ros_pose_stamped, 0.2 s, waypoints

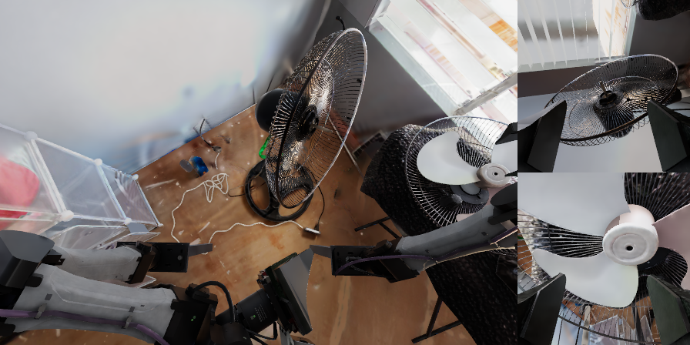R 271 -650 130, 0 -30 -96, -100 -1 1, 87. L 18 -82 241, 47 -86 -18, -12 14 -98, 87. Camera 57 -9 726, 27 2 -96, 2 -100 -2
right_pose: {position: {x: 0.2705, y: -0.6497, z: 0.1304}, orientation: {x: 0.702, y: -0.696, z: 0.104, w: 0.107}}
right_gripper: {position: 0.0866}
left_pose: {position: {x: 0.0183, y: -0.0824, z: 0.2411}, orientation: {x: -0.205, y: 0.741, z: -0.622, w: 0.146}}
left_gripper: {position: 0.0870}

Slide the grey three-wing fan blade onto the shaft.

right_pose: {position: {x: 0.2452, y: -0.6473, z: 0.1275}, orientation: {x: 0.703, y: -0.699, z: 0.051, w: 0.123}}
right_gripper: {position: 0.0870}
left_pose: {position: {x: 0.0183, y: -0.0826, z: 0.2412}, orientation: {x: -0.204, y: 0.742, z: -0.622, w: 0.146}}
